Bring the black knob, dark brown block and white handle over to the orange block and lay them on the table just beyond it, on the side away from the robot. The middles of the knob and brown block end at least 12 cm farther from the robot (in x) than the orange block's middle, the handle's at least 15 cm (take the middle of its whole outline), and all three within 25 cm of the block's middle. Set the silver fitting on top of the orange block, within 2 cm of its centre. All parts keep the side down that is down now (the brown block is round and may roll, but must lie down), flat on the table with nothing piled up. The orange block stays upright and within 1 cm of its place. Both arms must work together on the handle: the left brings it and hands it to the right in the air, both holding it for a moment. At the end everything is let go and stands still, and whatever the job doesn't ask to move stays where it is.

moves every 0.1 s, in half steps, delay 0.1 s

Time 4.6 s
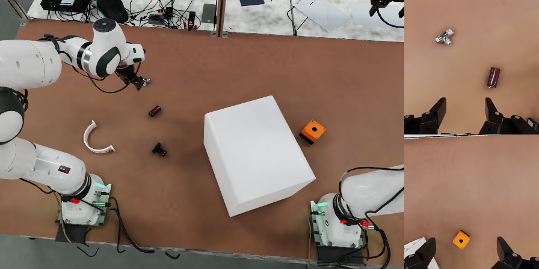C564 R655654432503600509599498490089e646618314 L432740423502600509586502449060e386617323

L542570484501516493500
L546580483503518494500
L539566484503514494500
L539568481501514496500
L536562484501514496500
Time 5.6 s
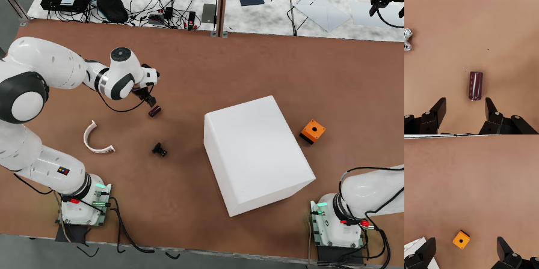C564 R655654432503600509599498490089e646618314 L443763418508599510578500437060e393619338

L515524495501508499500
L514522497503508500500
L511520497503508500500
L513520495503508500500
L513520495503508500500
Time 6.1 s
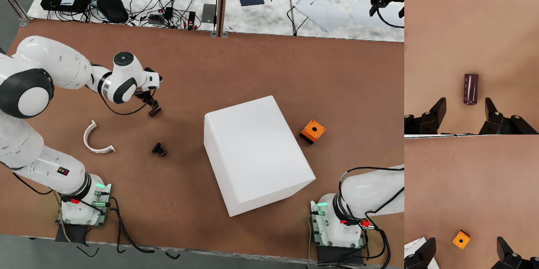C564 R655654432503600509599498490089e646618314 L445767417509599510576499435060e395620341

L508514497503506500500
L506510497503506500500
L504506498
hold
hold
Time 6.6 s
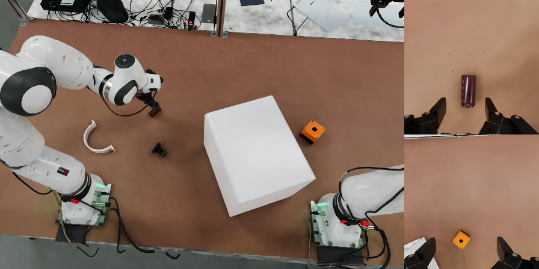C564 R655654432503600509599498490089e646618314 L446769417509599510575499434060e395621343

hold
hold
hold
hold
hold
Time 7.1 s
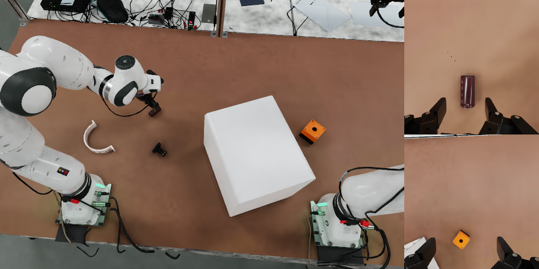C564 R655654432503600509599498490089e646618314 L446769416509599511574500433060e396621343

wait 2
L502516504
L506534505
L506548508500500500500
L506558508
L505556513
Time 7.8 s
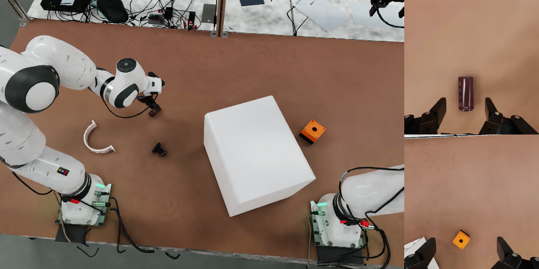C564 R655654432503600509599498490089e646618314 L447773416510599511572501431060e397623346

L506550514
L506540517
L508532518
L506522517
L505516515
